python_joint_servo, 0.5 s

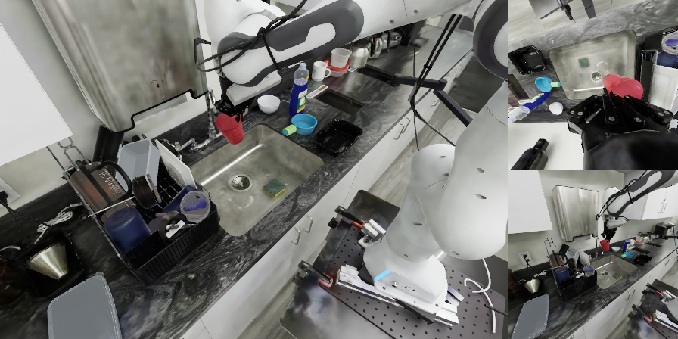R joints 28 -3 -23 -119 -12 119 27, 551 7 320, 6 -16 -99, 32 94 -13, 5. Camera 123 495 782, 41 -54 -73, -80 -60 0
arm.servo_j([0.487, -0.045, -0.407, -2.082, -0.204, 2.084, 0.480])
arm.gripper.move(0.005)

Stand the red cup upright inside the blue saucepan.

arm.servo_j([0.396, -0.068, -0.502, -2.204, -0.147, 2.249, 0.340])
arm.gripper.move(0.000)
